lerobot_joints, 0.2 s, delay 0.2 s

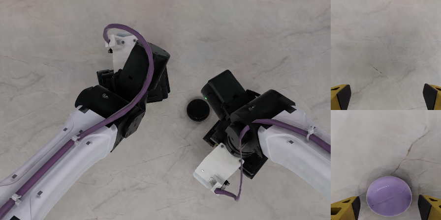R joints 27 110 72 -52 0 -107, 304 -150 30, -1 0 -100, 72 69 -1, 61. L joints -37 125 93 -24 -19 -34, 469 28 68, 60 -5 -79, 3 -100 9, 75. Camera 180 -3 780, 28 -3 -96, -10 -100 0
{"right_j1.pos": 27.1, "right_j2.pos": 110.3, "right_j3.pos": 71.9, "right_j4.pos": -51.7, "right_j5.pos": 0.0, "right_j6.pos": -106.6, "right_grip.pos": 66, "left_j1.pos": -36.6, "left_j2.pos": 125.1, "left_j3.pos": 93.4, "left_j4.pos": -24.3, "left_j5.pos": -18.6, "left_j6.pos": -34.0, "left_grip.pos": 81}

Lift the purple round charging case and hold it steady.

{"right_j1.pos": 26.7, "right_j2.pos": 111.2, "right_j3.pos": 70.1, "right_j4.pos": -48.6, "right_j5.pos": 0.2, "right_j6.pos": -106.5, "right_grip.pos": 66, "left_j1.pos": -36.6, "left_j2.pos": 125.1, "left_j3.pos": 93.4, "left_j4.pos": -24.3, "left_j5.pos": -18.6, "left_j6.pos": -34.0, "left_grip.pos": 81}
